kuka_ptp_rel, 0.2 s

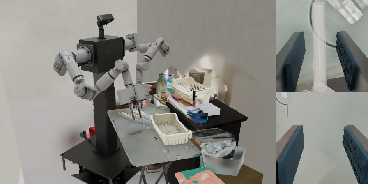R joints -36 73 61 -95 17 116 69, 564 -345 169, 45 -20 -87, -66 -73 -17, 34. L joints -13 96 38 -102 101 -39 119, 298 69 23, 15 -23 -96, -80 -61 2, 30. Camera 1381 -1537 856, -53 78 -34, 83 56 0

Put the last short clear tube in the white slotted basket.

R: GRIP(34.6)
L: PTP_REL {A1 0.54, A2 0.10, A3 0.30, A4 0.35, A5 0.55, A6 0.10, A7 -0.19}
L: GRIP(27.8)
